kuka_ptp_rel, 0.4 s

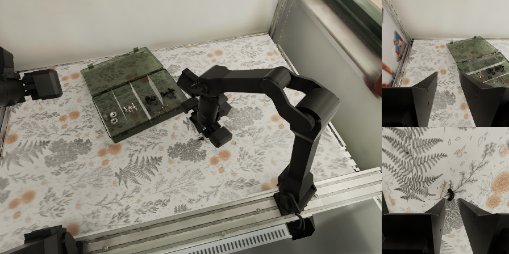R joints 32 105 68 -52 -5 98, 268 -121 35, -3 8 -100, -92 -40 -1, 20. L joints -1 71 74 -46 0 0, 352 300 282, 74 -1 -67, -2 -100 -1, 35. Camera -119 7 716, 52 -12 -84, -23 -97 0

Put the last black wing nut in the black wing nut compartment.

R: PTP_REL {A1 0.00, A2 1.47, A3 -1.78, A4 3.24, A5 0.00, A6 -0.01}
R: GRIP(20.1)
L: GRIP(35.1)
